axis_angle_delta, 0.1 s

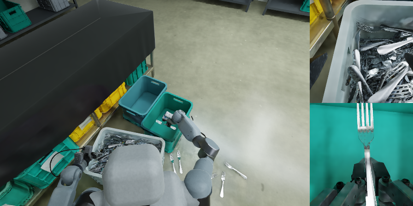R 661 -199 155, 34 25 -91, 83 -53 17, 8. L 413 337 361, 77 -20 -61, -26 -97 -1, 101. Camera -107 -56 1471, 62 -4 -79, -10 -99 -3

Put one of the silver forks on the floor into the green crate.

right position: 0.1 -0.1 -2.4; rotation: -0.90 0.34 -0.26 3.6; gripper: 0.0
